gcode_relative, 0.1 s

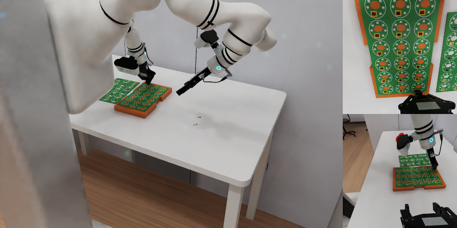R 337 -178 122, 0 70 -71, 100 0 -1, 60. L 468 46 35, 42 0 -91, 0 100 0, 1. Camera -561 -571 642, 75 37 -54, 44 -90 0

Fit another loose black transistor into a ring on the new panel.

T1 G91 G1 X0.0 Y0.0 Z0.0 A0.0 B0.0 C0.0 S61.8
T2 G91 G1 X0.5 Y0.2 Z1.2 A0.0 B0.0 C0.0 S16.4
